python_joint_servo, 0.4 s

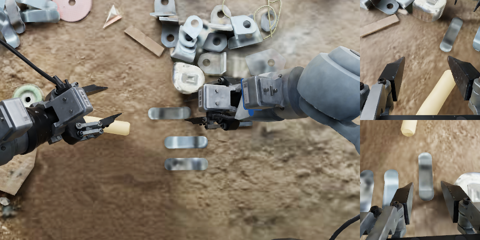R joints -65 55 -2 82 -5 -8 -43, 330 -105 62, 19 61 -77, 95 -30 0, 36. L joints 51 -61 9 -77 8 11 52, 390 28 98, 10 -66 -75, -99 -15 0, 53. Camera 276 -59 767, 6 -3 -100, -34 -94 1
right.servo_j([-1.137, 0.967, -0.033, 1.427, -0.086, -0.137, -0.753])
right.gripper.move(0.036)
left.servo_j([0.882, -1.071, 0.151, -1.338, 0.134, 0.187, 0.907])
left.gripper.move(0.053)

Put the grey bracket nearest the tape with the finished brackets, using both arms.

right.servo_j([-1.133, 0.993, -0.037, 1.387, -0.097, -0.121, -0.739])
right.gripper.move(0.037)
